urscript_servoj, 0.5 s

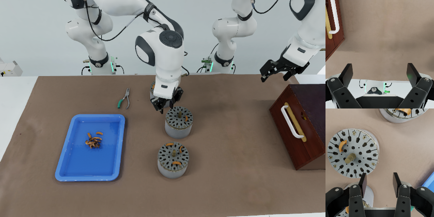R joints 24 20 14 -89 -5 110 12, 538 -17 187, 0 0 -100, 46 -89 0, 47. L joints -2 -1 -3 -94 -1 86 -4, 518 393 330, -14 0 -99, 4 -100 0, 88. Camera 1037 -77 865, -59 5 -80, 5 100 3
servoj([0.4181, 0.3540, 0.2372, -1.5603, -0.0914, 1.9242, 0.2091]) # right
rq_move(118) # right
servoj([-0.0429, -0.0170, -0.0579, -1.6410, -0.0132, 1.4967, -0.0745]) # left
rq_move(0) # left

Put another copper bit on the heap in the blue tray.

servoj([0.5527, 0.6130, 0.2416, -1.2770, -0.1483, 1.8849, 0.3337]) # right
rq_move(119) # right
